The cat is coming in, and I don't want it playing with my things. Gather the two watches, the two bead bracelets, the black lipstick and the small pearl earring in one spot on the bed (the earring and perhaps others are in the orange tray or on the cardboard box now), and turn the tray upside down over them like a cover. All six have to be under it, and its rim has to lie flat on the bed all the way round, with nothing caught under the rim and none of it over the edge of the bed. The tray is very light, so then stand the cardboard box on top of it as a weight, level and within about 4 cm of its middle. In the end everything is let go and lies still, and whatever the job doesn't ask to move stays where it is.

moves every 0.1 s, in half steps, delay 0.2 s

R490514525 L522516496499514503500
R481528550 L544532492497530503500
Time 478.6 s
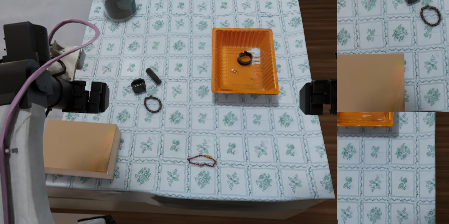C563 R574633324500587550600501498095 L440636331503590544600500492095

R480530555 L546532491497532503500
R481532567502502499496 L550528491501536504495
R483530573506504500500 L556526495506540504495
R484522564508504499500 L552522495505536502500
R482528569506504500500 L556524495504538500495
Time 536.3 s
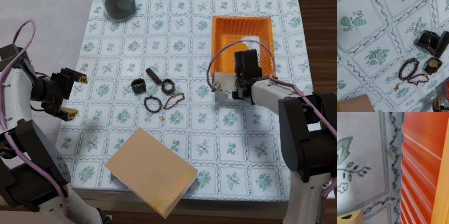C563 R546705385506577563505437577054 L424675353540585534535451580080

R499484509507502502500
R499490503
R501494497
R501496497
R501498497
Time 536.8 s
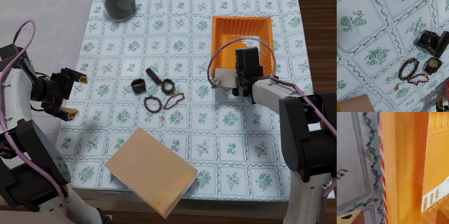C563 R546703387505574567507433574054 L424675353540585534535451580080

R501498497
R500498496
R501498497
R501498497
R500498496
R499498496
hold
R499498498500500500460
R499498498498500501460
R499496498500498500464
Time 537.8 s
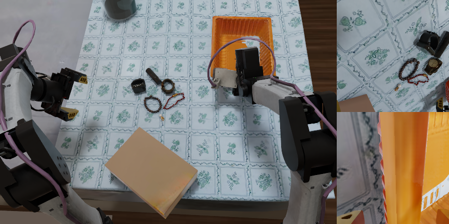C563 R547703387506574567507433574045 L424675353540585534535451580080

R499498498500498500485
R499498498498498501491
R498500501498498501491
R498498501500498500491
R499460503
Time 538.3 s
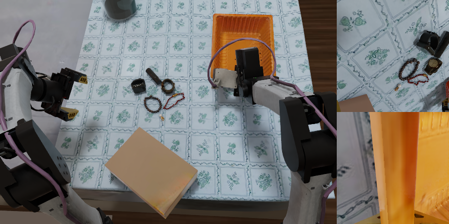C563 R547703387506574566507433574009 L424675353540585534535451580080

R499422503
R486388501513488499491
R472366506526478501491
R445380502533470502491
R422410494534466504491
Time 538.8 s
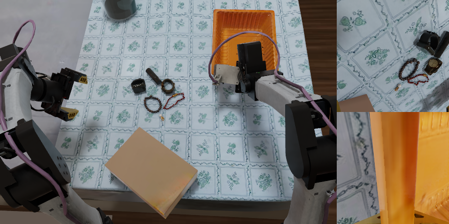C563 R547693386505573568506432573009 L424675353540585534535451580080

R405446492530468510491
R395460494527470515491
R413460502525478516491
R418448504528484523491
R418438504531486531491
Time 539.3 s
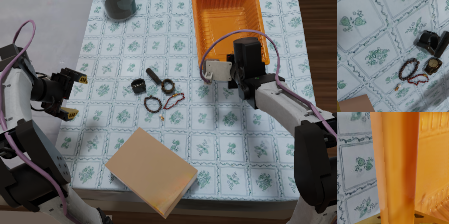C563 R533678383489561578498421561009 L424675353540585534535451580080

R422440503528488532491
R416440500527486537491
R412438500526486539491
R420442499523486538491
R418438498522484541491
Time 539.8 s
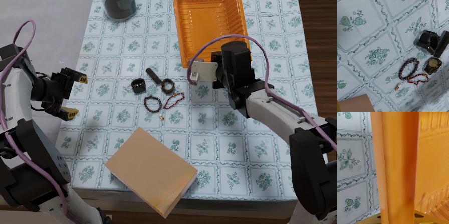C563 R520672382475549584505414551009 L424675353540585534535451580080

R415434497523482543491
R421440496520484540491
R415440492520480540491
R411442492518478540491
R421450494516478537491
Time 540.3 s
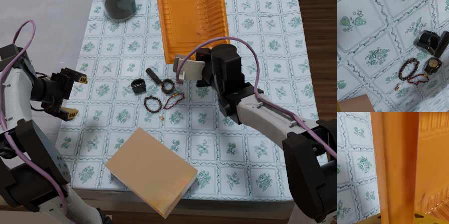C563 R505663381459534585519412544009 L424675353540585534535451580080

R414452495514476537491
R415458497514476535491
R416462500511476534491
R437470503510482526491
R446468504509484524491
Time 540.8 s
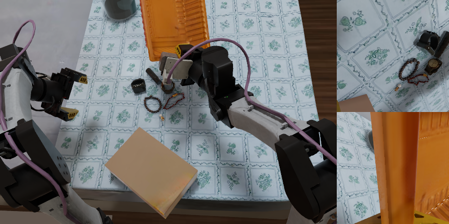C563 R492655378443519580531414542009 L424675353540585534535451580080

R453470505511486522491
R451472506511486522491
R452478504509488518491
R458482503508488516491
R463484504508490514491
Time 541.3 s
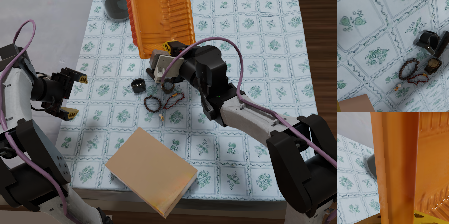C563 R484651377435510576537417542009 L424675353540585534535451580080

R465484505508492514491
R465486505507492512491
R465488505507492512491
R471490507506492510491
R477494507489494526491
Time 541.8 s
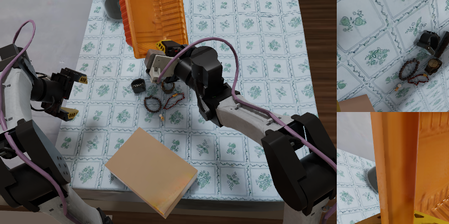C563 R480648376432505573539418542009 L424675353540585534535451580080

R481498507471496541491
R484498508450496564491
R484498508434496579491
R484500508418496594491
R484502508409496602491
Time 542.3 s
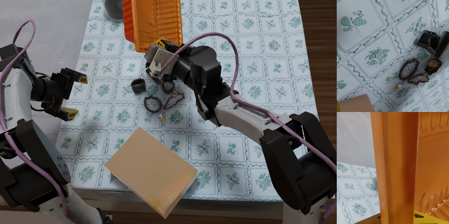C563 R479647376431503572553435554009 L424675353540585534535451580080

R485502510403496609491
R485502510400496612491
R485502510398496613491
R487500510398498613491
R487498510398498613491
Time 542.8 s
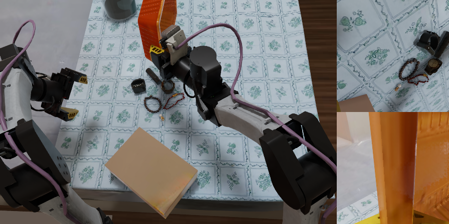C563 R479647376431502572572511569009 L424675353540585534535451580080

R487498510398498613491
R487498510403498609491
R487500510408498605491
R487500511420498591491
R487500510429498581491
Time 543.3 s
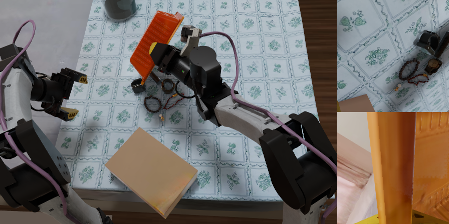C563 R479648376431503573540585534009 L424675353540585534535451580080

R487500510453498557491
R487500510475498535491
R487500510491498521491
R487500510498498511491
R487500510503498507491
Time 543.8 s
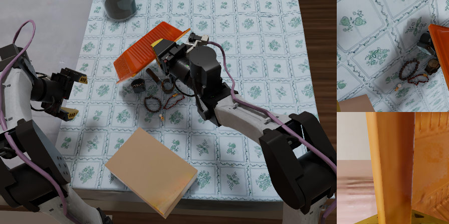C563 R479648376432504573505600499009 L424675353540585534535451580080

R487500510504498505491
R488500509504498505491
R491498504
R494492500
R497492499
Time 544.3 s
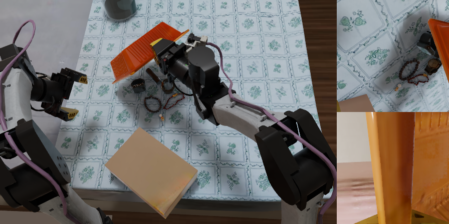C563 R478649378432502573501600498009 L424675353540585534535451580080

R500494500
hold
hold
hold
hold
